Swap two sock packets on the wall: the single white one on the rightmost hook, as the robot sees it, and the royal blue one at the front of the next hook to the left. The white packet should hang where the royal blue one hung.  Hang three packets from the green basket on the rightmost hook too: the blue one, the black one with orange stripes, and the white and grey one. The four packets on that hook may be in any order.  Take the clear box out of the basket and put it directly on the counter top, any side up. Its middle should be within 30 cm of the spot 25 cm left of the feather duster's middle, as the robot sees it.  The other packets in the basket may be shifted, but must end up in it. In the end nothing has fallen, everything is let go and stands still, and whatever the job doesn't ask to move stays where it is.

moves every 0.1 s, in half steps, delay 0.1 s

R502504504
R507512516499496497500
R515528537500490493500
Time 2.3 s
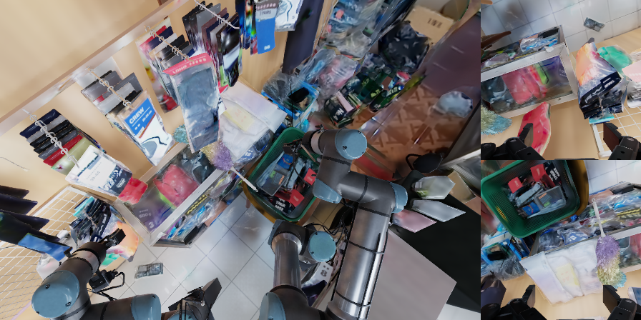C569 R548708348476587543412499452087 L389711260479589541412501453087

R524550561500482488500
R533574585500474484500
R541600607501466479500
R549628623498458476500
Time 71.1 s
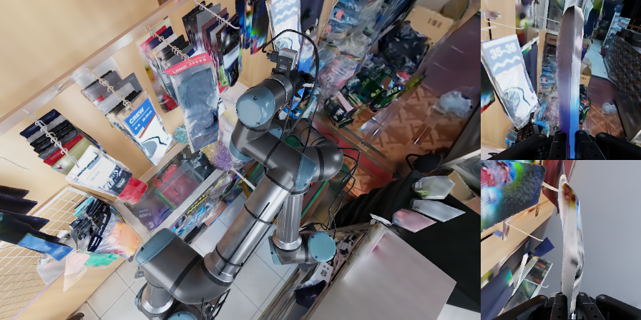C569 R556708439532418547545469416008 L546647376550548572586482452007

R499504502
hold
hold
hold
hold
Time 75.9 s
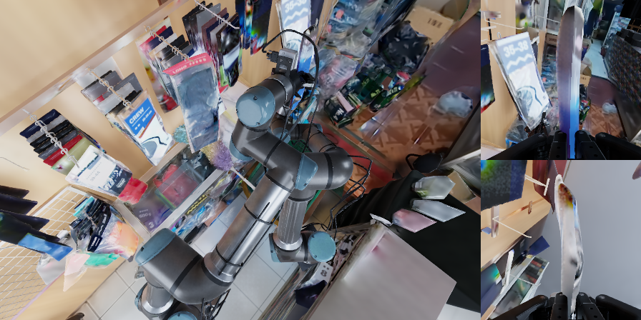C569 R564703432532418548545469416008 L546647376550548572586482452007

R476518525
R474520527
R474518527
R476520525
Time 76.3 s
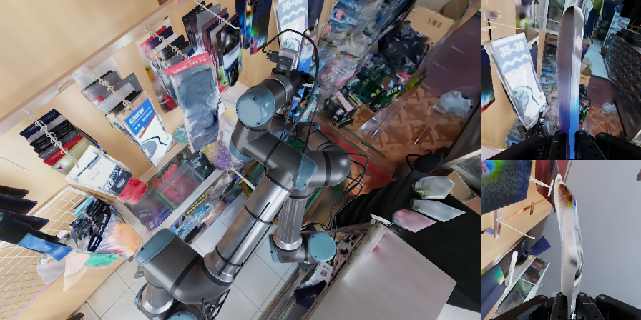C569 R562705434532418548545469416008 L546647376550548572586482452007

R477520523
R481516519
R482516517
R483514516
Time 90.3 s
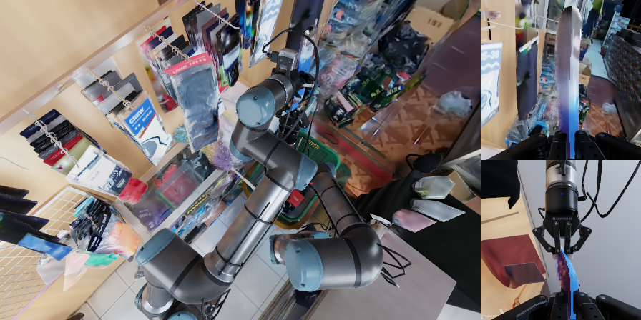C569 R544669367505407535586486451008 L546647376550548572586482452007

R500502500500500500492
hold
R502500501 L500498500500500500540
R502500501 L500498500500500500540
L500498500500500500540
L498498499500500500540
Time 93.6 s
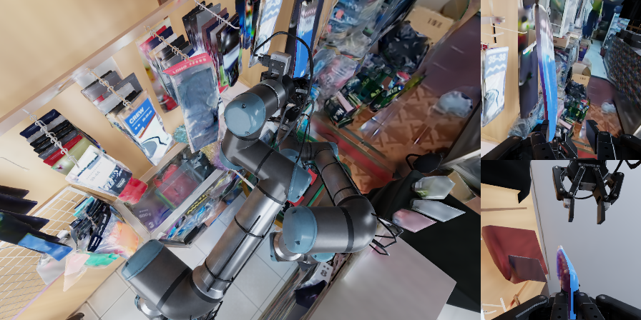C569 R546664392499405531581481444008 L540642368550548572586482452051

R552508712508522475492
R566524720509524473492
R584540740509526470492
R570538692507522476492
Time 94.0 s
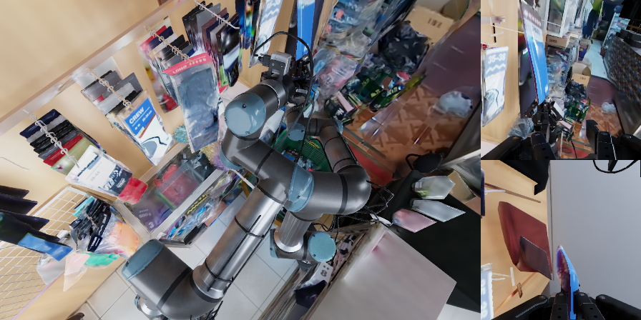C569 R552663418491404527573475436008 L540642368550548572586482452051

R581554694508522475492
R591570689507524474492
R604586692508526472492
R612598685508526472492
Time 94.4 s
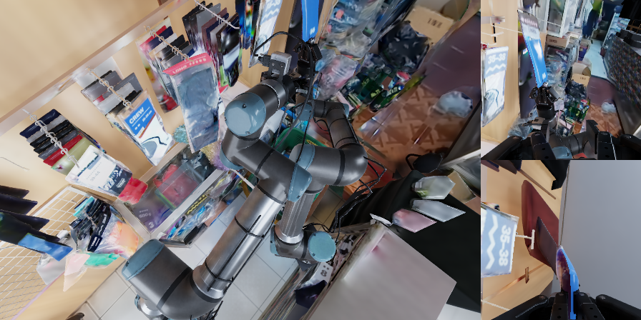C569 R561669442483405525563470428008 L540642368550548572586482452051

R611602668507524474492
R603598642506522475492
R589588612505518480492
R566568580502514485492
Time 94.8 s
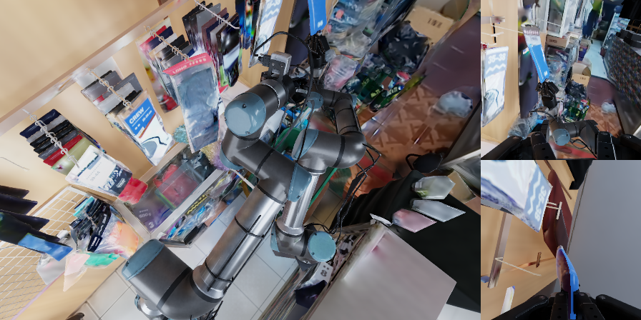C569 R573679461476406524553466422008 L540642368550548572586482452051

R544548550501510491492
R526530530500506496492
R514518515
R508510510
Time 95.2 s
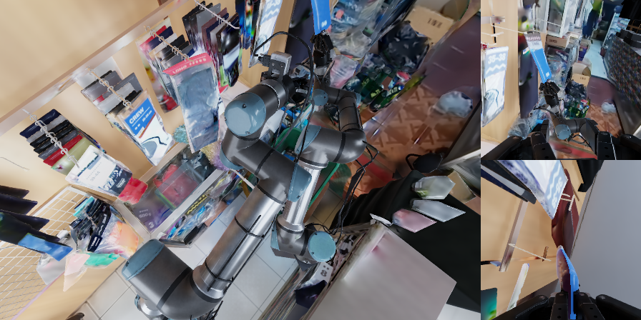C569 R580686470471407524546465419008 L540642368550548572586482452051

R504508505
R502506504
R502506504
R501504503
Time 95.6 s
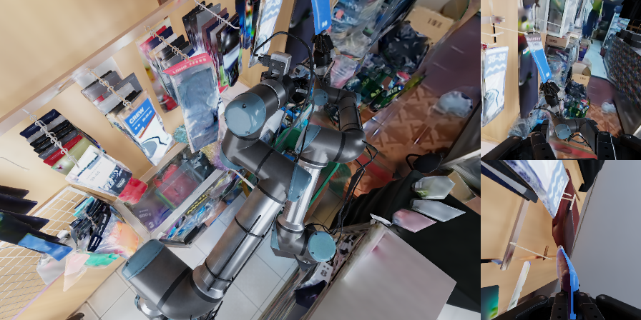C569 R581687471471407524546465418008 L540642368550548572586482452051

hold
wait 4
R489502503
R478508505
R474510508
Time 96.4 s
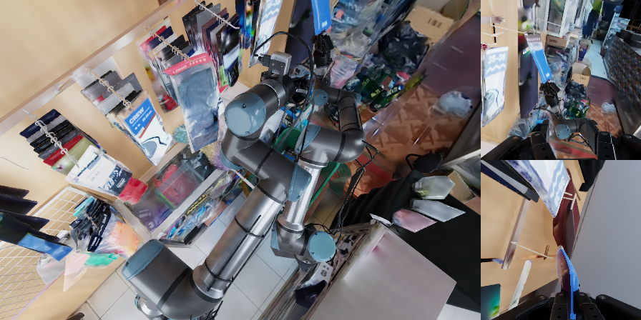C569 R581687471472407525546464419008 L540642368550548572586482452051

R468514514
R470516519
R471516520
R473516521
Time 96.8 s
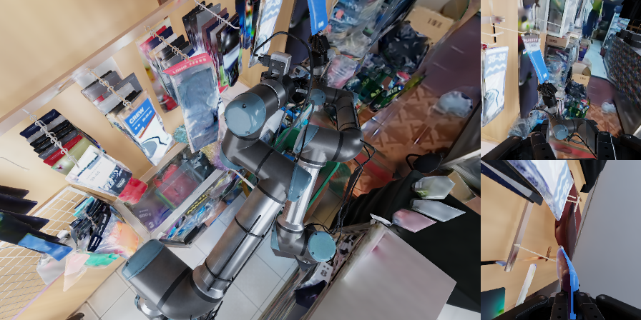C569 R577689473471407525546464419008 L540642368550548572586482452051

R476514520
R478514517
R480514518
R481514516
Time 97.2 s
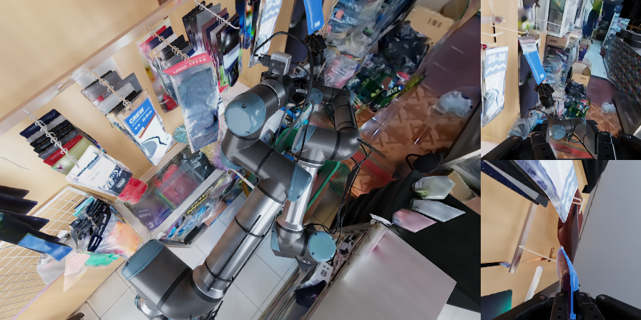C569 R575691475471407525546464419008 L540642368550548572586482452051

R480516518
R477516519
R475514522501504498492
R471510525502508497492
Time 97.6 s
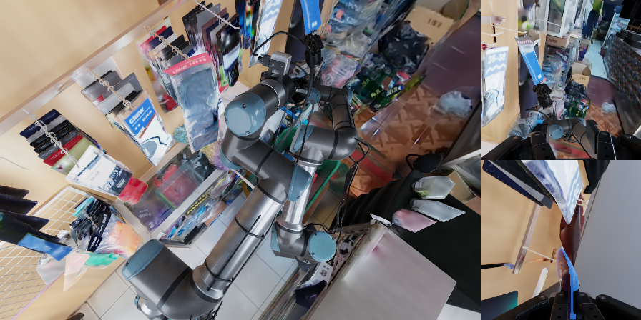C569 R573692477471407525546464419008 L540642368550548572586482452051

R470508526507522492492
R467504527510536487492
R467504527512546484492
R467502527515554483492
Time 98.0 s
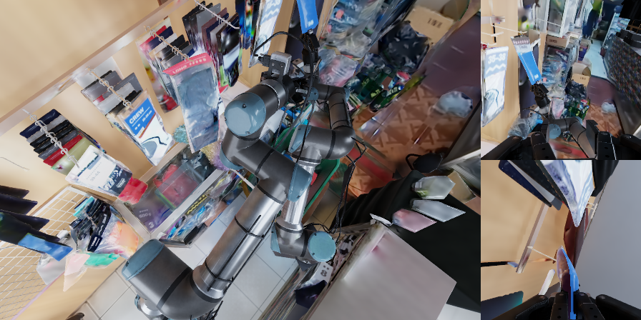C569 R569693480471408525540465416008 L540642368550548572586482452051

R467502527516558482492
R467502527516558482492
R476500520511546486492
R477500519511542486492
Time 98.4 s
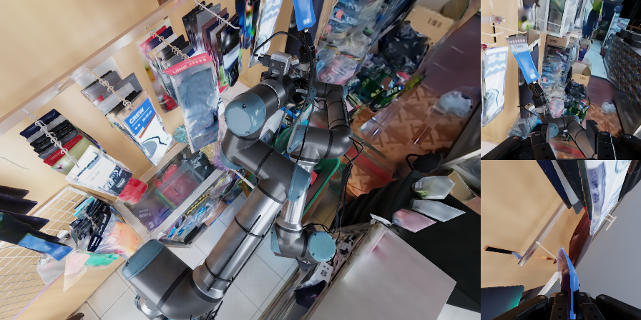C569 R566694483470408526517468407008 L540642368550548572586482452050

R478500517510538487492
R480500518510536487492
R480500518508528491492
R481502516506520494492
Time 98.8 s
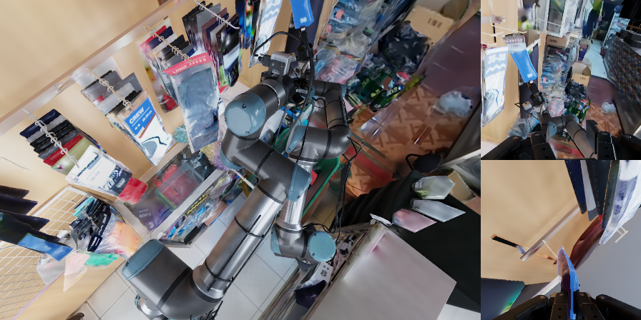C569 R563693486469409527497472404008 L540642368550548572586482452050

R481502516504512498492
R482502515501508498492
R483500513
R486500512
